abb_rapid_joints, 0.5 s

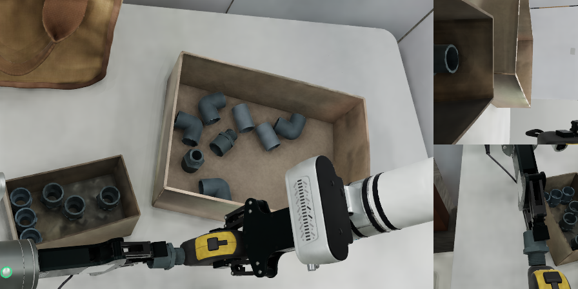R joints 34 91 -110 -107 -108 -82 144, 270 -54 164, 2 51 -86, 100 -1 2, 32. L joints -19 -112 93 39 69 86 -146, 273 32 142, 7 -98 -20, 0 -20 98, 24. Camera 127 190 855, 35 -32 -88, -13 -95 29
T_ROB_R: MoveAbsJ [33.9,91.1,-110.5,-107.1,-107.9,-82.5,143.6], vmax, fine, tool0;
T_ROB_R: g_MoveTo 32.1;
T_ROB_L: MoveAbsJ [-19.2,-111.6,92.5,39.1,69.4,86.1,-146.0], vmax, fine, tool0;
T_ROB_L: g_MoveTo 23.8;

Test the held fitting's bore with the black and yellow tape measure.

T_ROB_R: MoveAbsJ [29.2,88.8,-110.5,-105.6,-106.6,-81.0,136.8], vmax, fine, tool0;
T_ROB_R: g_MoveTo 0.0;
T_ROB_L: MoveAbsJ [-17.5,-111.1,93.3,44.7,70.8,83.9,-149.9], vmax, fine, tool0;
T_ROB_L: g_MoveTo 0.0;
